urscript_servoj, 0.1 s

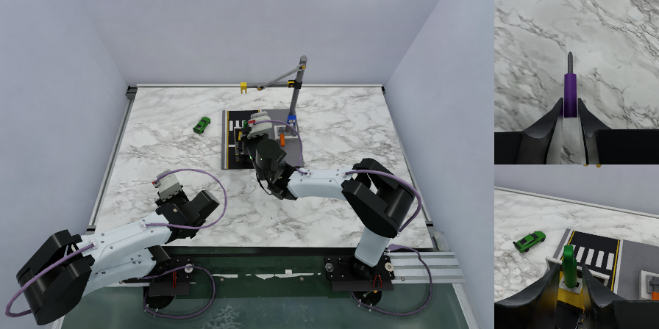R joints 52 105 55 50 34 -1, 392 35 186, 96 29 -1, 29 -96 1, 20. L joints -49 60 20 -30 -67 -71, 215 280 68, 77 53 -36, 58 -82 2, 13. Camera -108 40 840, 49 -1 -87, -1 -100 0
servoj([0.8992, 1.8387, 0.9657, 0.8708, 0.5973, -0.0171]) # right
rq_move(194) # right
servoj([-0.8497, 1.0464, 0.3459, -0.5208, -1.1728, -1.2348]) # left
rq_move(218) # left

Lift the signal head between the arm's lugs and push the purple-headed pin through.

servoj([0.8992, 1.8436, 0.9679, 0.8685, 0.5943, -0.0195]) # right
rq_move(192) # right
rq_move(255) # left
